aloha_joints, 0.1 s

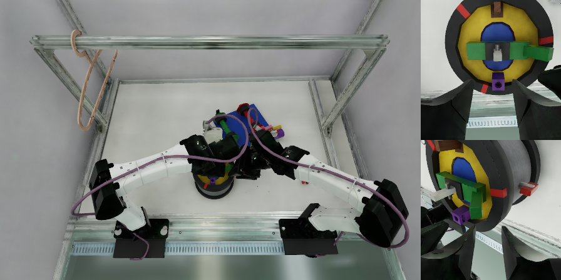R joints 44 69 46 -29 -13 58, 175 -45 147, 28 59 -76, -7 -78 -63, 35. L joints -65 89 81 -68 -26 -58, 176 41 180, 47 -2 -88, -9 -100 -2, 50. Camera -167 16 969, 51 3 -86, -1 -100 -4
[-1.137, 1.552, 1.408, -1.184, -0.450, -1.004, 0.55, 0.765, 1.197, 0.804, -0.505, -0.223, 1.016, 0.39]

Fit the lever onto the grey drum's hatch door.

[-1.101, 1.490, 1.479, -1.416, -0.422, -0.950, 0.58, 0.698, 1.154, 0.908, -0.711, -0.210, 0.909, 0.39]
